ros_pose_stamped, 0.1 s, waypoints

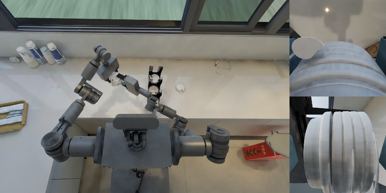R 481 132 336, 58 81 -10, -1 -12 -99, 82. L 508 191 317, 0 -13 -99, 82 -57 7, 77. Camera -125 -20 1248, 46 -2 -89, -1 -100 1
right_pose: {position: {x: 0.4806, y: 0.1324, z: 0.3356}, orientation: {x: -0.715, y: 0.203, z: -0.224, w: 0.630}}
right_gripper: {position: 0.0820}
left_pose: {position: {x: 0.5085, y: 0.1907, z: 0.3171}, orientation: {x: 0.885, y: 0.461, z: -0.032, w: 0.057}}
left_gripper: {position: 0.0770}

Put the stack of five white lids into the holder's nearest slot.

right_pose: {position: {x: 0.4806, y: 0.1327, z: 0.3355}, orientation: {x: -0.716, y: 0.202, z: -0.225, w: 0.630}}
right_gripper: {position: 0.0757}
left_pose: {position: {x: 0.5087, y: 0.1910, z: 0.3171}, orientation: {x: 0.885, y: 0.460, z: -0.030, w: 0.060}}
left_gripper: {position: 0.0673}
